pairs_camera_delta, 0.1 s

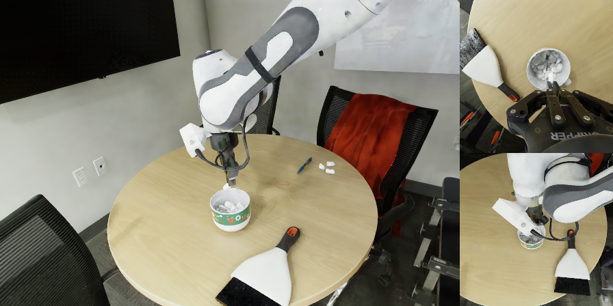R 3 78 743, 14 86 49, -30 -43 85, 8. Camera 587, -10 -87 -48

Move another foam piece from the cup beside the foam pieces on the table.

position x=+33 y=-14 z=+20 rotation rx=-0.2 ry=-3.7 rz=-1.6 grip=-8
